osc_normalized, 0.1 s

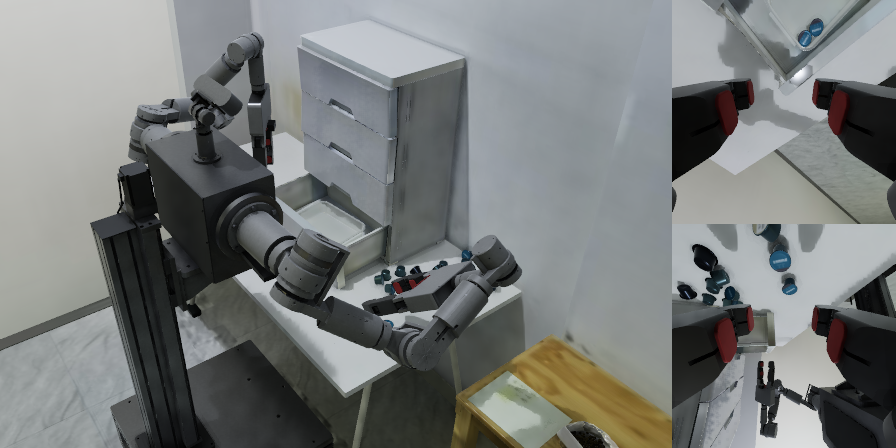R 371 -239 127, -14 77 -62, -98 -18 0, 106. L 390 431 225, 1 0 -100, -68 -74 -1, 106. Camera -550 -1267 1316, 49 67 -56, 81 -59 0

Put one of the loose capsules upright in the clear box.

[-0.019, 0.017, -0.020, -0.006, 0.006, 0.011, -1.00, 0.000, 0.000, 0.000, 0.000, 0.000, 0.000, -1.00]
